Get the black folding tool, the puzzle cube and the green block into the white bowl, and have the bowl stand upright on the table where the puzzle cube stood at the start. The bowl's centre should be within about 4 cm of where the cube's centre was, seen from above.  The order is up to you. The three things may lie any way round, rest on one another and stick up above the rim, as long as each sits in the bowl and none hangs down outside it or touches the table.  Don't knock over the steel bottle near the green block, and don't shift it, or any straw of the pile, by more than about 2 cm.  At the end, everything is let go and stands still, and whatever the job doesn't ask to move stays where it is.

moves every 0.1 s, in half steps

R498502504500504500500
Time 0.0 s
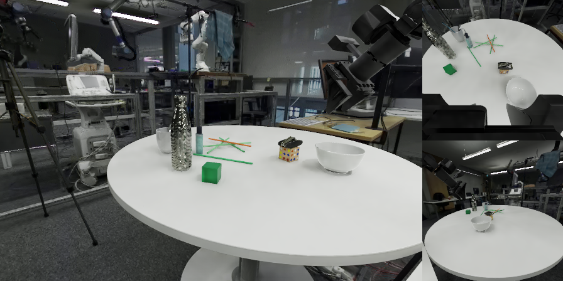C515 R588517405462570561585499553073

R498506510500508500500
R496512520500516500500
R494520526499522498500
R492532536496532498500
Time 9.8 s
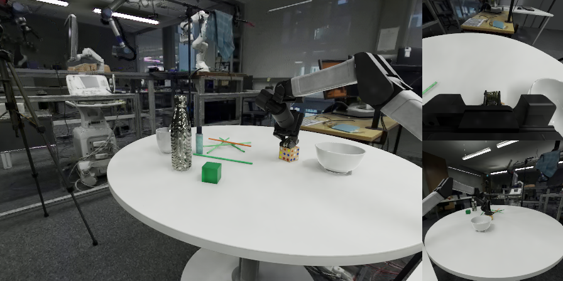C515 R580555462554554565578497438040

R498496501503500500461
R503486497
R505478493
R508458488
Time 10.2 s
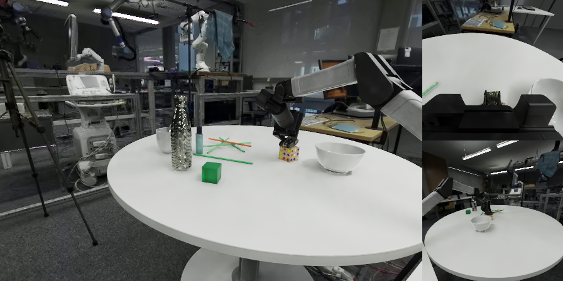C515 R580555462553554565578497438040

R510438484
R520410475498494501490
R523384472500488506490
R531372468498474510490
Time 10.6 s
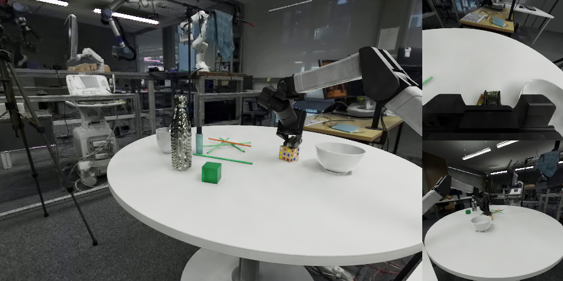C515 R582551457552558563581491441039

R541370468498466513490
R554390467492458509490
R557418465487456506490
R551444464481452503490
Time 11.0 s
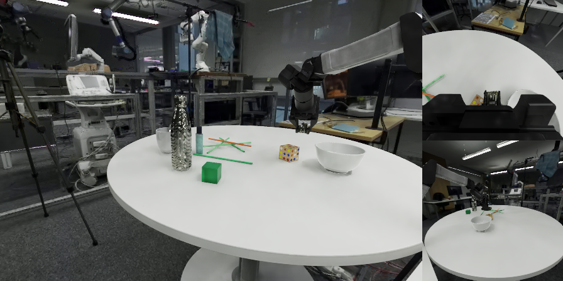C515 R590540453537563568590495457039

R544458462480448504490
R537458463482446507490
R535450464487446509490
R537446466488446510490
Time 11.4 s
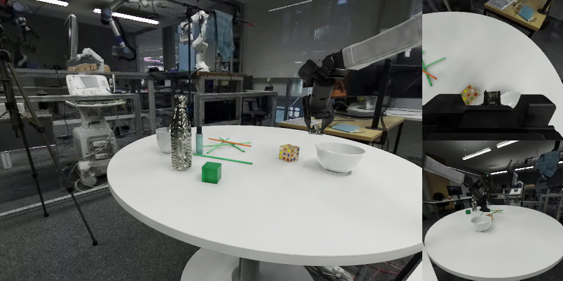C515 R597540448519574565598493479039

R535450464489446509490
R538460462491448511490
R539472459492452509490
R524472469497464508490
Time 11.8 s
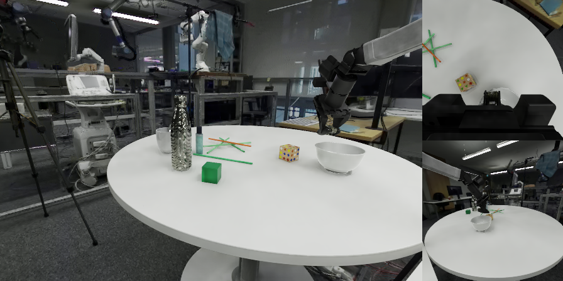C515 R605540442503581559600496500039

R516476476504472507490
R512478477505478506490
R516480476505482506490
R518476482507486505490
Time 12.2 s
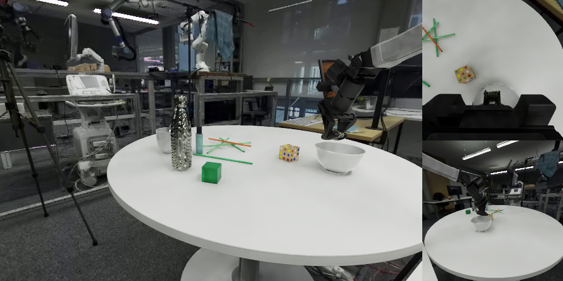C515 R608543439496583555599498510039

R514468488510490505490
R511466491510492505490
R509468492512494505490
R512470492511496504490
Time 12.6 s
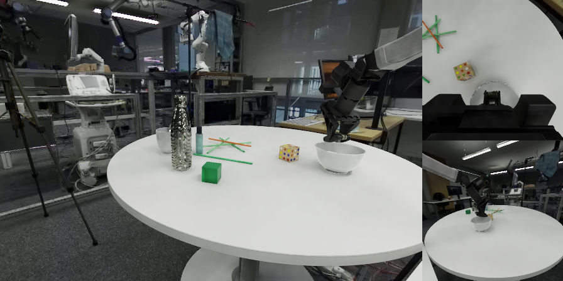C515 R609545437493583555599499514039

R512474490510498502490
R512474492511498504490
R509468495511498504490
R507464496511500504490
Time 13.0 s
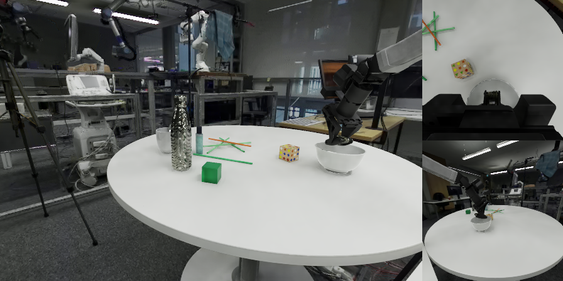C515 R611547436493584554599499514039

R504458499511500504490
R504458499511500504490
R504458499511500504490
R504458499511500504490
R504464499510500502490
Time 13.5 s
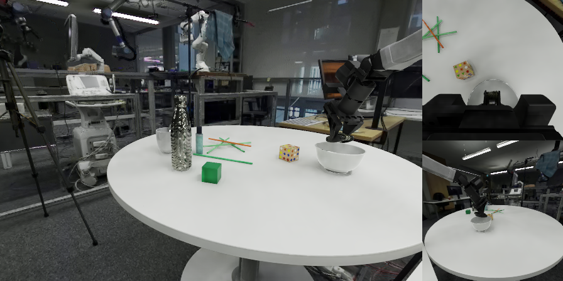C515 R611543436492582557599500514039

R502480499507500502490
hold
R502506499
R500504500
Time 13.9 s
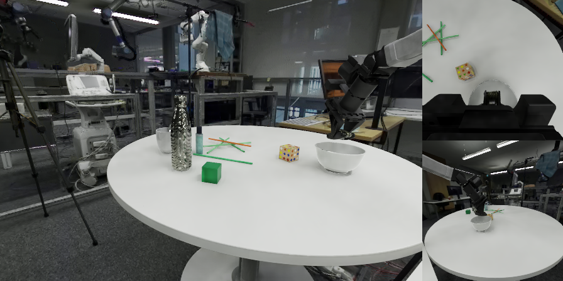C515 R611542436491580559599500514039

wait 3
R501510502497500500490
R503518500
R506532500494500500490
R507550496490500498490
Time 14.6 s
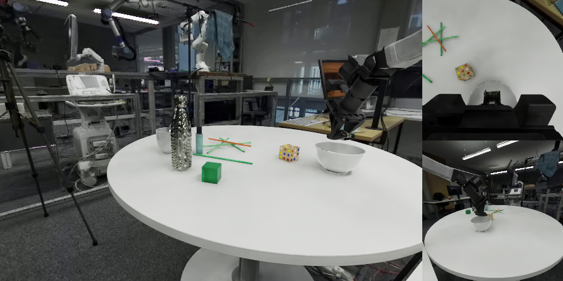C515 R612542436491580560599500514039

R506566498490500498490
R503576500490498498490
R502570496487498498490
R502564493487500498490
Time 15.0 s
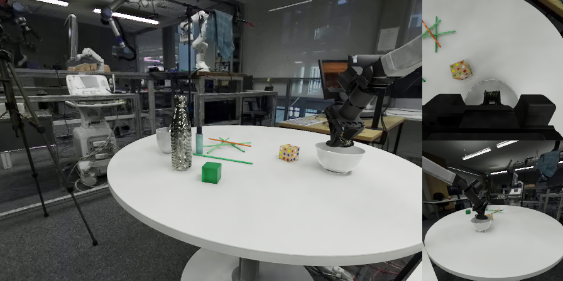C515 R612549437491581558599500514039

R502554499493500498490
R500552500493500498490
R502554496490500498490
R502548493490500498490
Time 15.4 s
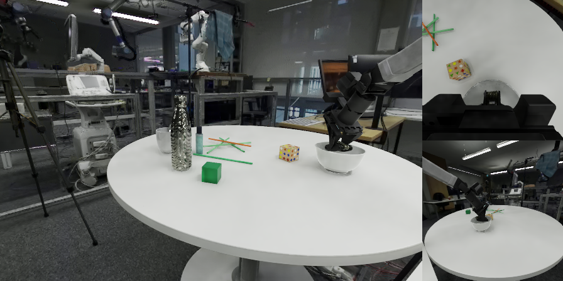C515 R612553437491580559599500514039

R503544495490500498490
R502542496492500499490
R502544499493500498490
R502548496492500499490
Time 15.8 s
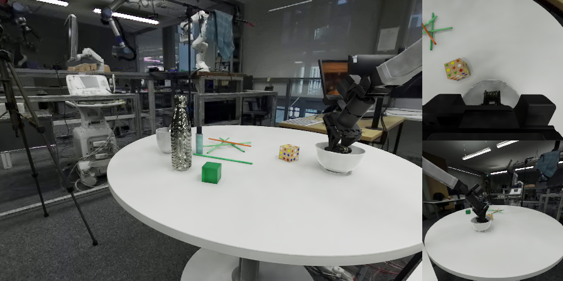C515 R612555438491580559599500514039

R502544493490500498490
R502538493490500498490
R502532493493500498490
R500530494493500498490
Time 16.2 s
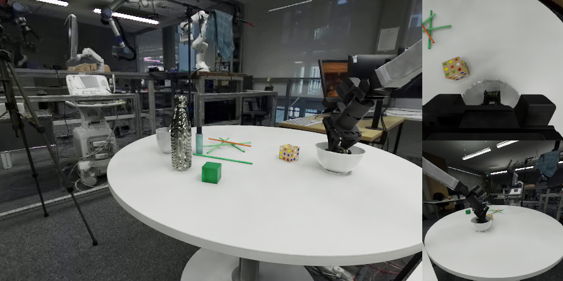C515 R612557438491580559599501514039

R502528493492500497490
R500526494492500497490
R502522496493500498490
R500512497
